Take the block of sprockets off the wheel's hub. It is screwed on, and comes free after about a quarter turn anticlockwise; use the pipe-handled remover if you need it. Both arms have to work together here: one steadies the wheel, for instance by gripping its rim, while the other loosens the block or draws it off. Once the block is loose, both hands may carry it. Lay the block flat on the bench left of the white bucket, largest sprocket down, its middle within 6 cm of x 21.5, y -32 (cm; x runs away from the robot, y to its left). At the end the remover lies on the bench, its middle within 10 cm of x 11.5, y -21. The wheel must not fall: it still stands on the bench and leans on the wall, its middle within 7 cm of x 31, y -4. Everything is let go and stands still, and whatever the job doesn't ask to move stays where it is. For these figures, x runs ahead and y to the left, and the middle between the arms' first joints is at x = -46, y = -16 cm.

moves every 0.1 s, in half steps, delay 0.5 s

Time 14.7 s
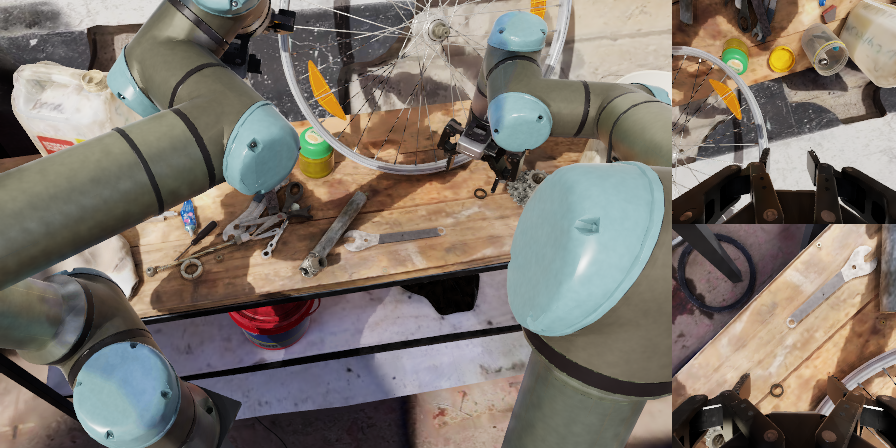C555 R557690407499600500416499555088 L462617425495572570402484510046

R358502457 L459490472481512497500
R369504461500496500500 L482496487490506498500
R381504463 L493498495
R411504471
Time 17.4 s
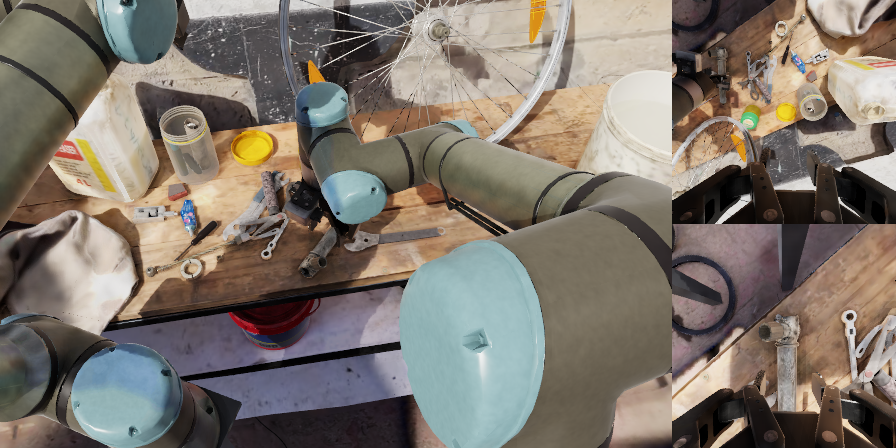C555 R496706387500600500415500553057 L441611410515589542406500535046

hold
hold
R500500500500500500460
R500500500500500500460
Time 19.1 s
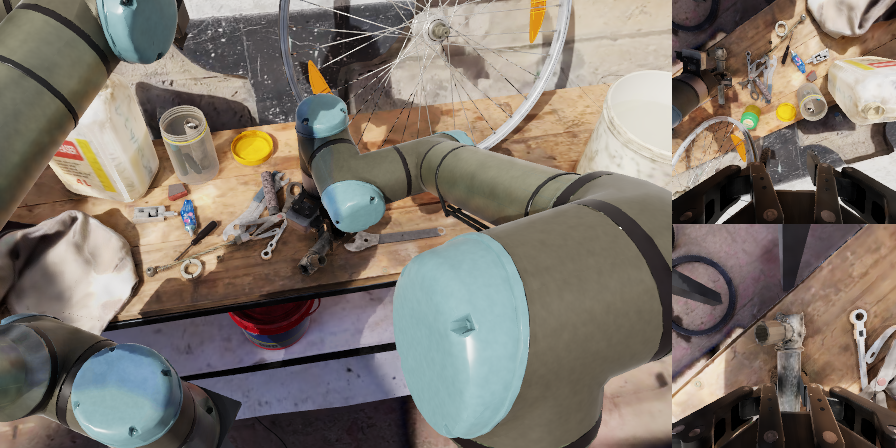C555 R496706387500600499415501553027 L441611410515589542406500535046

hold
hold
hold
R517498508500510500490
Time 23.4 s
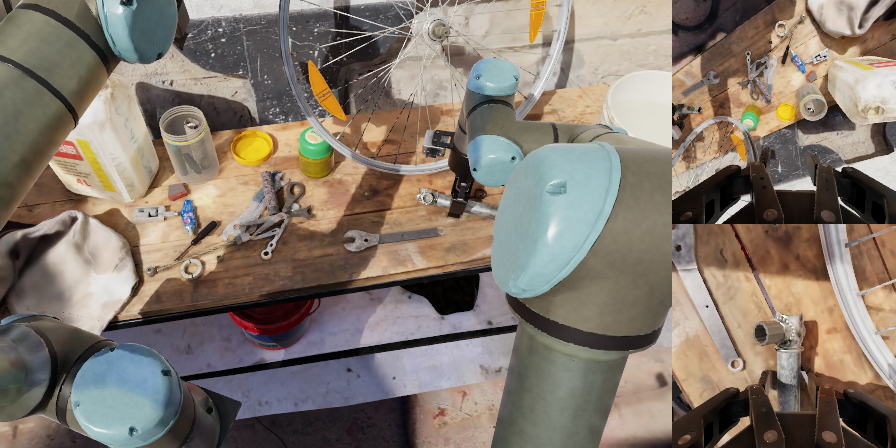C555 R560711410500600500528500596060 L441611410515589542406500535046

R537378466
R567396433
R584416413
R598434396
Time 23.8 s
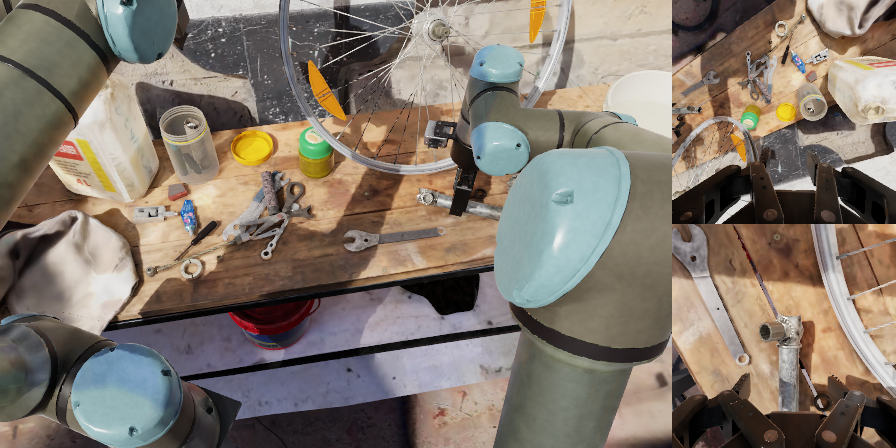C555 R560699409500600499528501596088 L441611410515589542406500535046

R600438396
R601440394
R601442394
R593446403
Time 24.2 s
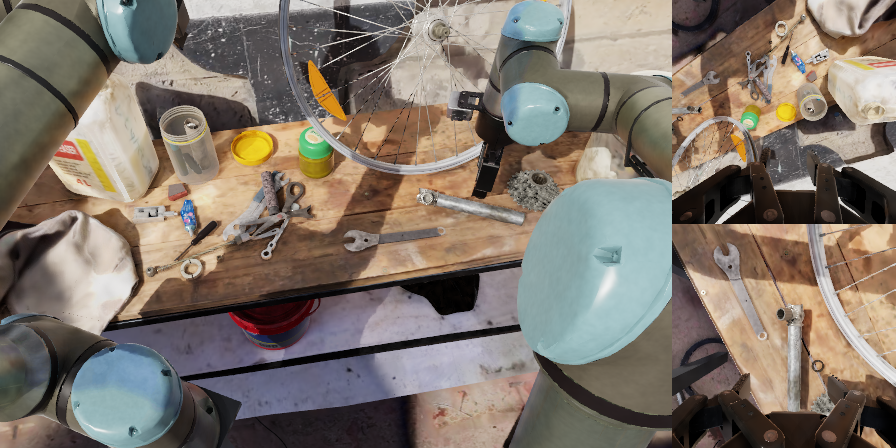C555 R570681399500600499528501596088 L441611410515589542406500535046

R582452413
R561462434
R547470448
R524484474
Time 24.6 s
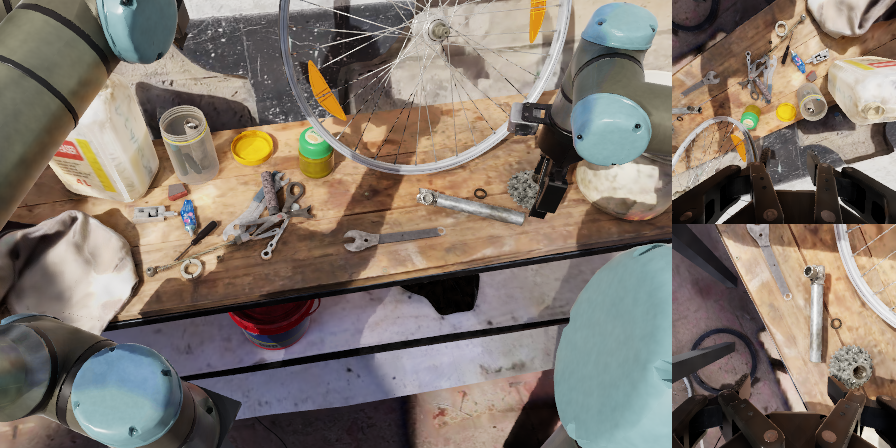C555 R588670380500600499528501596088 L441611410515589542406500535046

R512494488
hold
hold
hold
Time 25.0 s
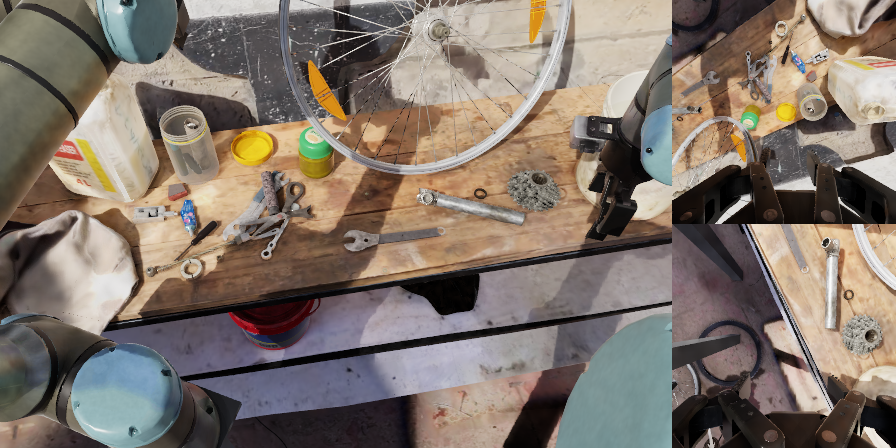C555 R600663368500600499528501596088 L441611410515589542406500535046

hold
hold
hold
hold
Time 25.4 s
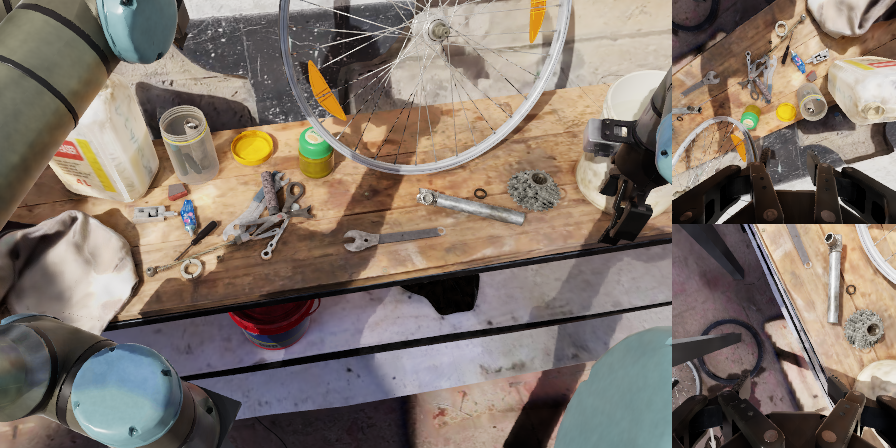C555 R601662366500600499528501596088 L441611410515589542406500535046

hold
hold
hold
hold
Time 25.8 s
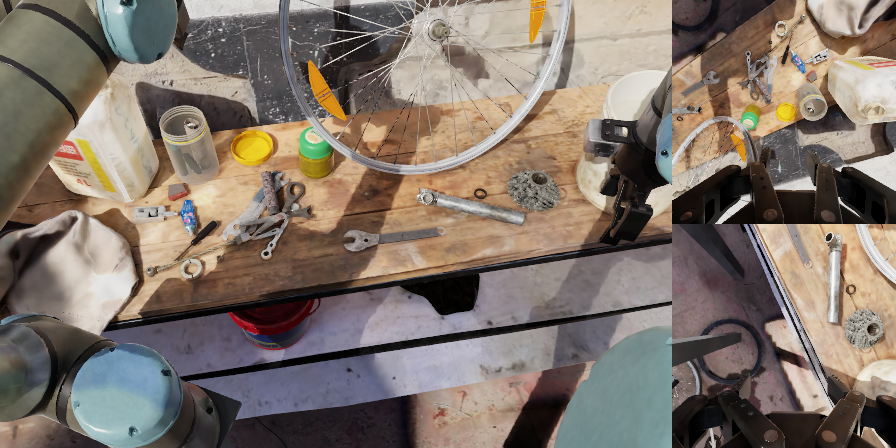C555 R602662366500600499528500596088 L441611410515589542406500535046

hold
hold
hold
hold
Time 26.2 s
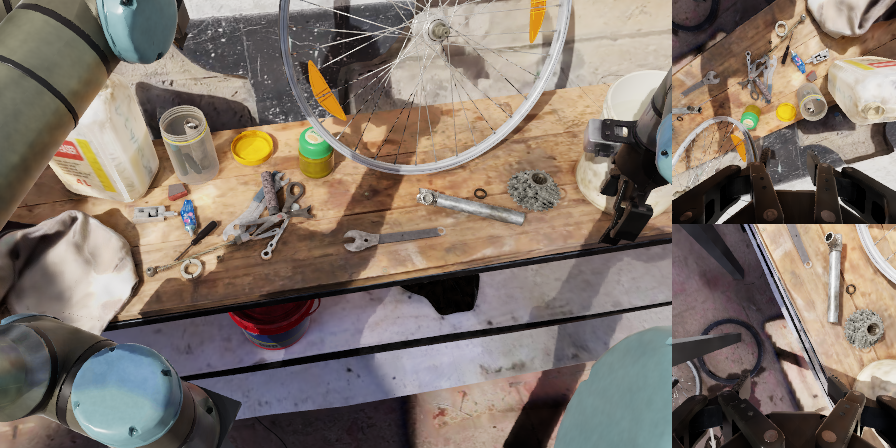C555 R602662366500600499528500596088 L441611410515589542406500535046

done
